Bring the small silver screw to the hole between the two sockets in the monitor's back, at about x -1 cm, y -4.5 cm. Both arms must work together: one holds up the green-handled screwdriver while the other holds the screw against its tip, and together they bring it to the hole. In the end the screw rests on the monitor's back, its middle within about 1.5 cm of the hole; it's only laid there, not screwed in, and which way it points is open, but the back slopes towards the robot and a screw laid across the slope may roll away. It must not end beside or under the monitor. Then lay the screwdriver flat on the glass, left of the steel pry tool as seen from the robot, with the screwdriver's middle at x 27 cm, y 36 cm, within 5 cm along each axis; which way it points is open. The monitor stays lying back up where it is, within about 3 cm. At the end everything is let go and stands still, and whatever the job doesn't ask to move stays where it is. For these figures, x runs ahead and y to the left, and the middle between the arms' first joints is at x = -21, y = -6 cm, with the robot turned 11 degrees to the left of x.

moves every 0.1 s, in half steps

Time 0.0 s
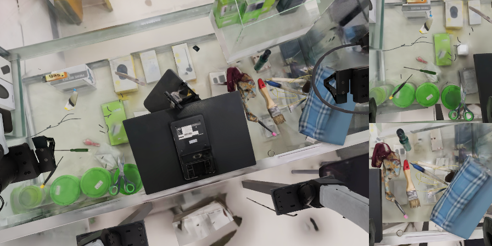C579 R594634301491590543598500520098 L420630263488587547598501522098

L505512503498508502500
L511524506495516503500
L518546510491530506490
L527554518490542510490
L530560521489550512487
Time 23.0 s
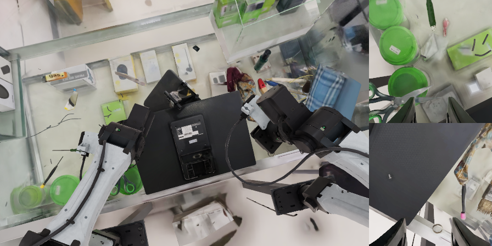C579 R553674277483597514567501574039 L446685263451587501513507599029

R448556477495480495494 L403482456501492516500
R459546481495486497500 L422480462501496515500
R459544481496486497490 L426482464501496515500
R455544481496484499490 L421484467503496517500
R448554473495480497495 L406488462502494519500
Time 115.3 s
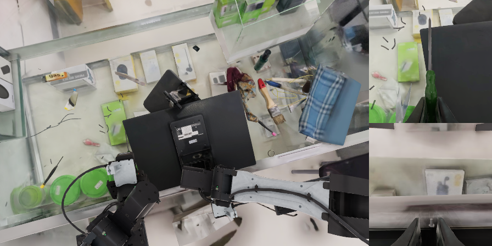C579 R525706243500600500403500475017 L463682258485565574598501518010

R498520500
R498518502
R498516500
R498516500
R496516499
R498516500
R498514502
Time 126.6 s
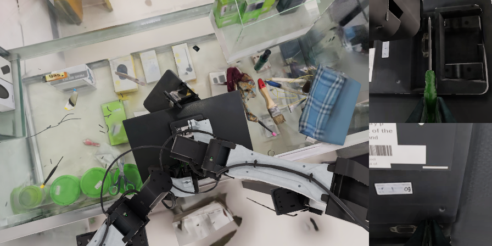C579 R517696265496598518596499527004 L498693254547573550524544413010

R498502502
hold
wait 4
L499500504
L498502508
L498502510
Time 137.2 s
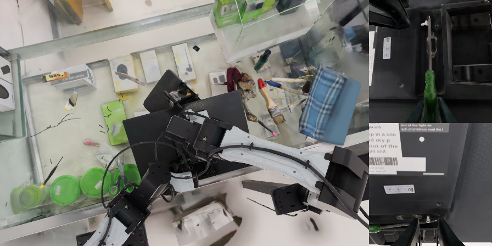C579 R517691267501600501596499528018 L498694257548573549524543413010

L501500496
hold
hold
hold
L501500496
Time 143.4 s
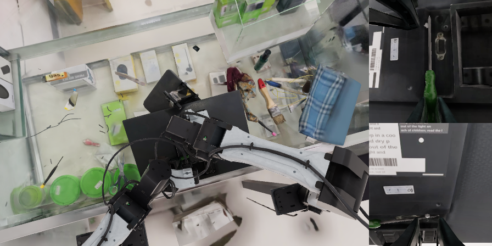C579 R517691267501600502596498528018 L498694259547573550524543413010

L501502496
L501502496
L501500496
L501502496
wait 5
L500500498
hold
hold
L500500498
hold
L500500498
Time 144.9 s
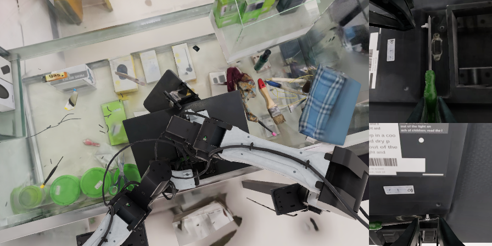C579 R517691267501600502596498528018 L499694258548573549524543413010

hold
L500500498
hold
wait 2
L500500498
hold
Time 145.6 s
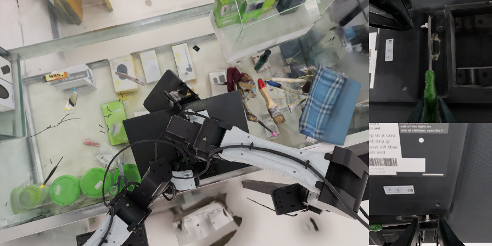C579 R517691267501600502596498528018 L499694258547573549524543413010

hold
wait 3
R500504498505500503500
R500508498509500504500 L498500500
R500512498515500505500
R503510496519502506500
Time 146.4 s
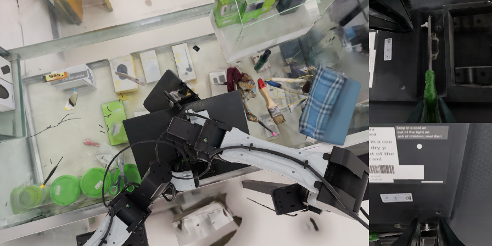C579 R517693268501600505596498527018 L499695257547573549524543413010

R499504496521500506500 L498500502
R497502495523500509500 L496500501
R498500500517502508500
R500498500511502504500
R500496502507502504500
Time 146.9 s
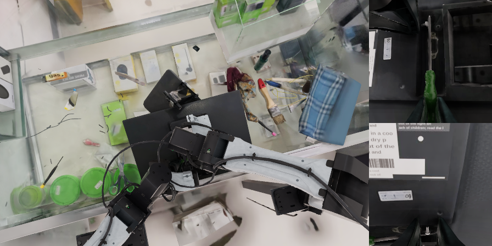C579 R517695267498599514596498527018 L498695257548573549524543413010

R500494500505502503500
R502496498
R505496497
R505496495
R503498496
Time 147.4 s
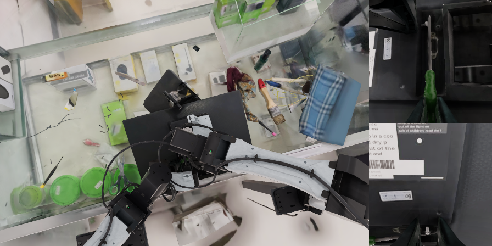C579 R517694267497599516596499527018 L498695257548573549524543413010

hold
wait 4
R500502498
R501504496
R501504496
R499504496
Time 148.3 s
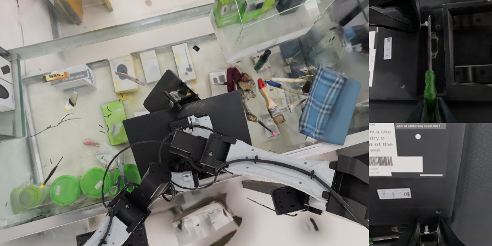C579 R517695267497599516596499527018 L498695257548573549524543413010

R499504496
R499504496
R499506494
R499504496
R499506496
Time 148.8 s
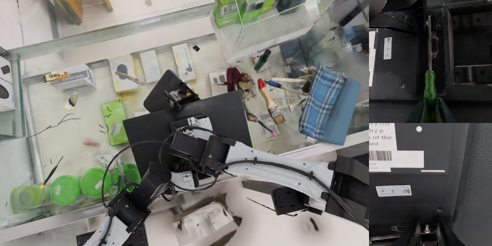C579 R517695266497599516596499527018 L498695257548573549524543413010

R498504498
R498506498
R498504498
R500506498
R500506498
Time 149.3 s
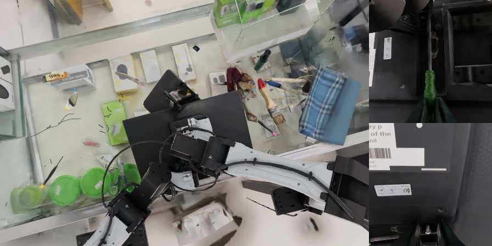C579 R517696265497599516596499527018 L498695257548573549524543413010

R500506498
R498506498
R498506498
R498506498
R498506498
R498506498
R498506498
R498506498
R498506498
R498506498
R498504498
R498504500
R500504500
R498504498
R498504500
R500502500
R500498498
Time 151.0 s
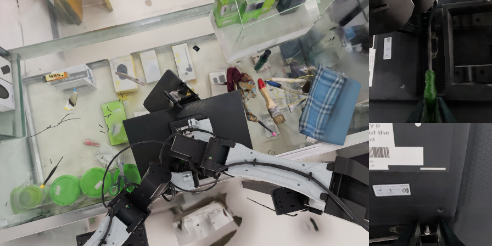C579 R517696265497599517596499527018 L498695257548573549524543413010

R500498498498498500487
R500500500498498500487
R504500501498500498494
R508498500
R508498500
R508498500
R508500500
R506498499
R504498501
R504498501
hold
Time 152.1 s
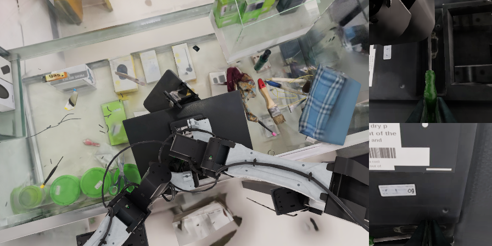C579 R516696265496599516596500527004 L498695257548573549524543413010

R502496500
R500494502
R497492504
R493490505
R493486507
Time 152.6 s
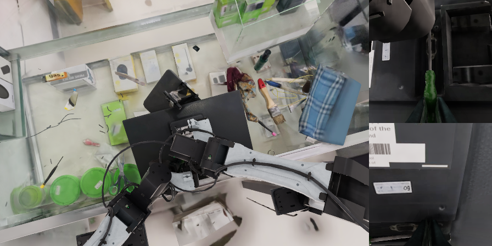C579 R517696265498599515596498527004 L499695257548573548523543413010

R493484507500498502500
R493478507494498501500
R492472509488500500500
R492468509486500499500
R495468503484500499500
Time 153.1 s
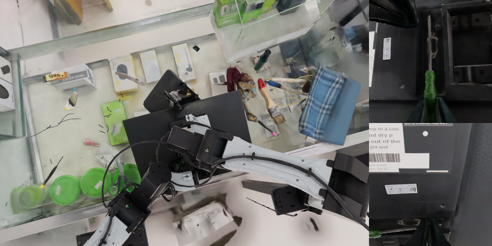C579 R516692266499600510596499526004 L498695257548573549523543413010

R498478498488498498500
R500488498492498498500
R500494498
R498496502
R495494505
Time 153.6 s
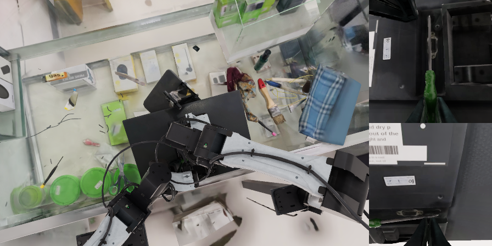C579 R517691265501600504596498527004 L498695257548573549523543413010

R493494507
R493494507
R493494505
R493496503
R495498503
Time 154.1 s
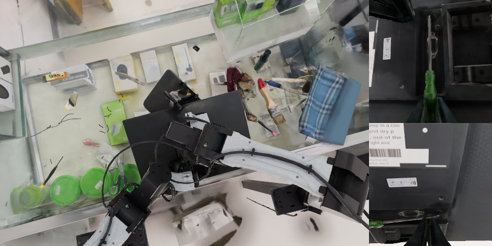C579 R516690265500600505596498527004 L498695257548573549523543413010

R495498503
R498498502
hold
R508504500498500498500 L494486491
R519510498497500493500 L486472481
R528514493496500491500 L475466470
R533518490494500489500 L466472465
R531518488494500489500 L470494469493500505490
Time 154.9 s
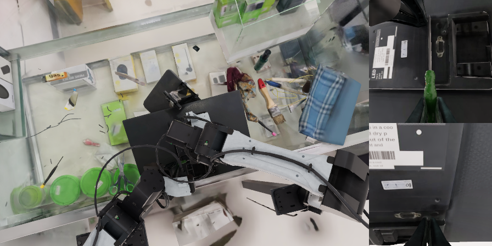C579 R518691266502600504596497527004 L496687255549569553526546415010

R533518488495500487500 L468506469491502506490
R535518487495500487500 L470512467490502508490
R537520487495500485500 L472508468491504506490
R535518487495500487500 L483504472493506505490
R529514490496500489500 L490510480493506505490
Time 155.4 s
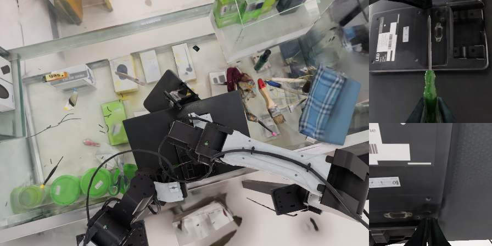C579 R520692265504600503596495527004 L491685252547571553526546415010

R526512491496500491500 L495514483493506505490
R524516493496500491500 L498512487493504503490
R522518492498500491500 L500510490494504501490
R522522490498500491500 L502508490496504501490
R520524492497500493500 L502508490496504501490
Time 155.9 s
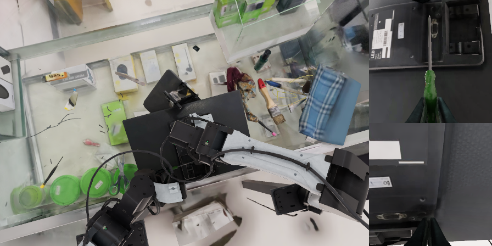C579 R521694265506600502596494527004 L490686251547572551525544414010

R516526493497500493500 L502506492
R513524495 L501504494
R511526494 L503502496
R514528493497500493500
R514524493497500493500
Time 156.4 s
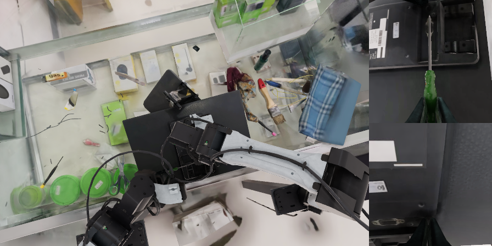C579 R521696265506600502596493527004 L490687250547573549524543413010

R514520493497500493500
R514516493
R516516493
R516514493
R516514493497500493500
R514512493
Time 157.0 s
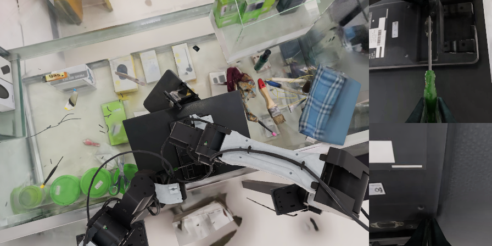C579 R521696265506600502596493527004 L490687250547573549524543413010

R514512493
R513512495
R513512495
R513512495
R513512495
R513512495
R513512495
R513512495
R513512495
R511504496
R507494497
R504486499
R502478500
R508478502
R512480502
R520484504
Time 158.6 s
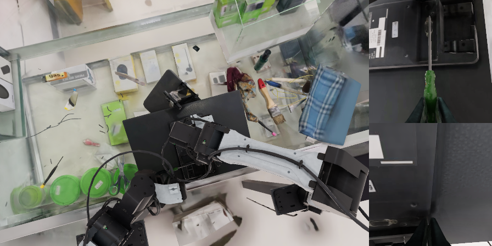C579 R523696265510599500596490527004 L490687250547573549524543413010

R524486503
R520484502
R507482504503500505500
R494476507504498509500
R491478506506498509500
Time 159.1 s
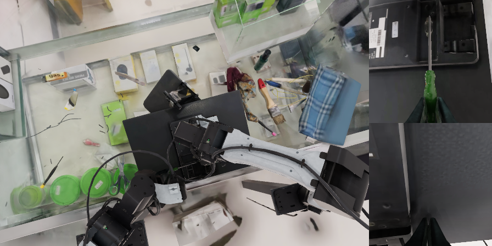C579 R527698264513599499595488527004 L490687250547573549524543413010

R491482506506498509500
R491486506506500509500
R490488508506500509500
R488488508506500509500
R488492508504500509500
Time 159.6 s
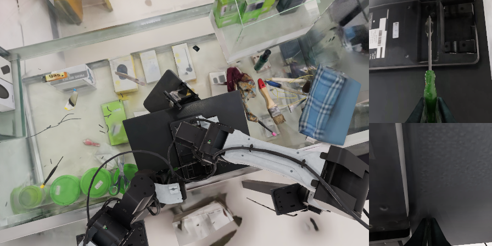C579 R527699264512599499595488527004 L490687250547573549524543413010

R488496508504500509500
R490500508505500507500
R493498507505500507500
R493498507503500505500
R493498507503500505500
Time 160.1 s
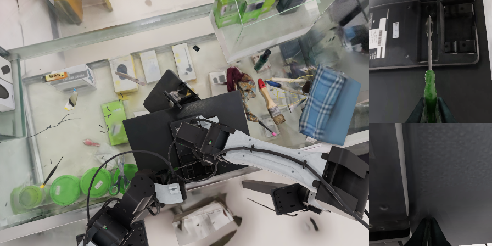C579 R527699264511599500596489528004 L490687250547573549524543413010

R493498507
R493498507503500505500
R493498507
R493498507
R493498507
R493498505
R493498505
R493498505
R493498505
R493498505
R493502505
R493504505
R493504505
R493504505
R493504505
R493504505
R493504505
R493504505
R493504505
R493504505
R493504505
R493504505
R493504505
R493504505
R493504505
R495496505
R495488503
R497480504
R498472502
R500464502
R500458500
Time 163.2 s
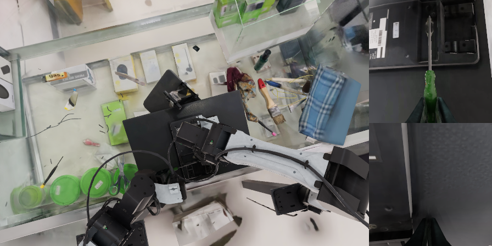C579 R526698265509600501596491527004 L490687250547573549524543413010

R502460498
R507464497
R502470490
R495474485
R488476481
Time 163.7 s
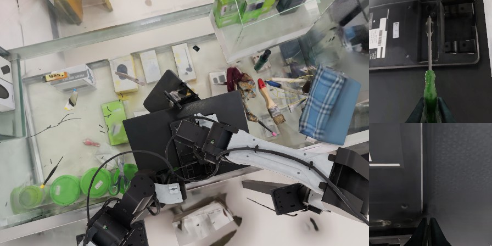C579 R524696266505600502596495527004 L490687250547573549524543413010

R486482477497500493500
R488488471496500489500
R490494469497502487500
R492496470497502487500
R492494470497504487500
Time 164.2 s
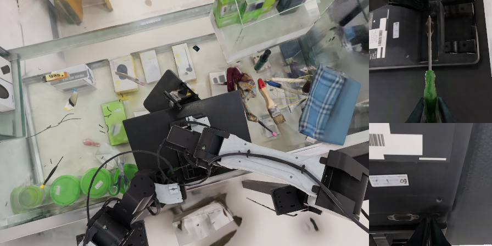C579 R518695263503600503596496528004 L490687250547573549524543413010

R492494470497504487500
R493494472497504487500
R503494476497502487500
R510494480497502487500
R516492483497502487500
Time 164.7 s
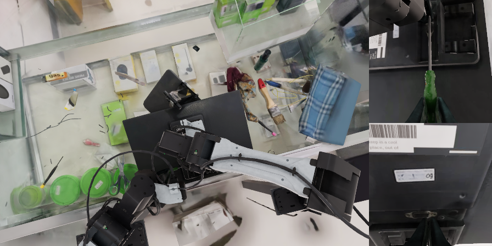C579 R514695261504600503596496528004 L490687250547573549524543413010

R516492483496502489500
R516492483496502489500
R516494483496502489500
R515500485496500489500
R515504489496500491500
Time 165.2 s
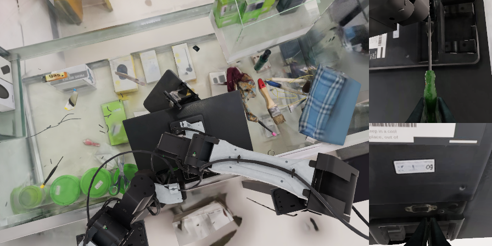C579 R515695260506600503596494527004 L490687250547573549524543413010

R513508495497500493500
R511510496497500495500
R511512496
R511514496
R511516496
R511520496
R511522496
R509520496
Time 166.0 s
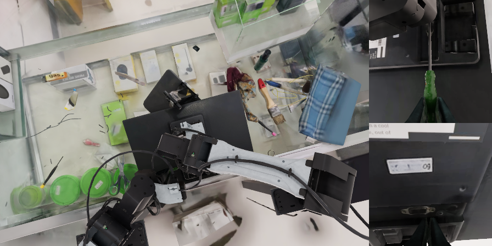C579 R515697260507600502596492527004 L490687250547573549524543413010

R509516498
R509512498
R509512498
R509512498
R507508497
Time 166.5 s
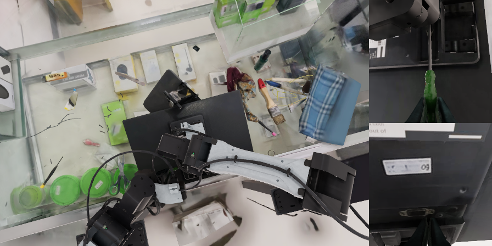C579 R515697260508600502596492527004 L490687250547573549524543413010

R507508497
R509508498
R509508498
R509508496
R507508495
R507508495
R507508497
R507508497
R507508497
R507498497
R504488499
R502480500
R500472500
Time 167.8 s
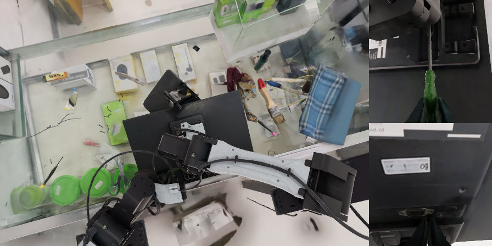C579 R516697259508600502596492527004 L490687250547573549524543413010

R498472500
R496474501
R494478507
R495480515
R491480523
